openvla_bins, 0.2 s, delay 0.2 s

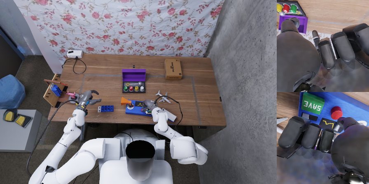R 31 133 1329, -32 53 78, -27 74 -61, 0, tips -48 -160 222, -51 -164 224, -21 -142 134, -1 -145 130, 17 -145 120. L -295 38 1240, 39 19 90, -50 -78 38, 39, tips -78 143 216, -78 193 217, -35 150 115, -16 152 116, 7 158 113. Camera 1306, 2 -49 -87

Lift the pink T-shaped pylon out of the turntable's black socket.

128 128 128 128 128 128 0 128 128 128 128 128 128 128 128 128 128 128 128 128 128 128 106 132 135 130 131 110 112 128 128 128 128 128 128 128 128 128 128 128 128 128 128 128
